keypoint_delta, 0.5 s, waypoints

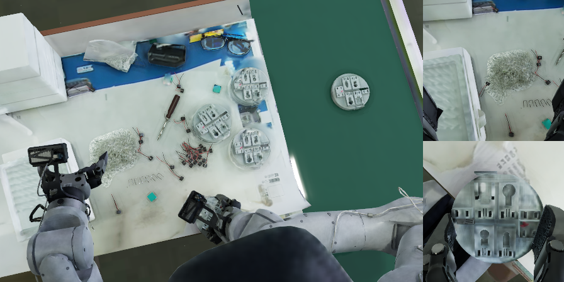R 5 1100 51, -40 89 22, 50 1 87, 85. L -299 937 170, -14 59 80, 99 1 16, 121. Camera 1148, 0 98 22, 100 0 0

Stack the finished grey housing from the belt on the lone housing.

R511514493497491531472489490
